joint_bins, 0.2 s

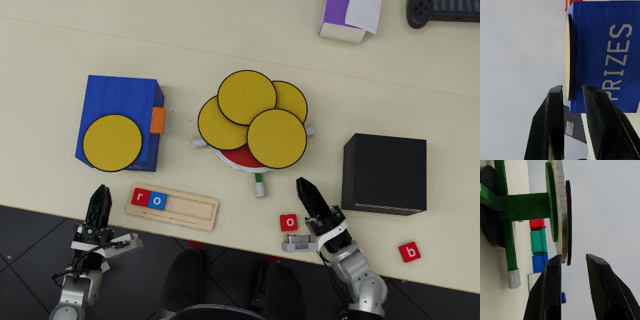R joints 0 -20 -3 -1 -73 -44 -18, 289 -89 94, 75 64 15, -10 -12 99, 20. L joints 39 34 7 -26 54 -2 22, 218 260 93, 100 -1 0, 0 0 -100, 16. Camera 134 -1 846, 24 4 -97, 16 -99 0

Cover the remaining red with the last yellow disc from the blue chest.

128 128 128 128 128 128 128 61 127 128 128 129 128 129 127 51
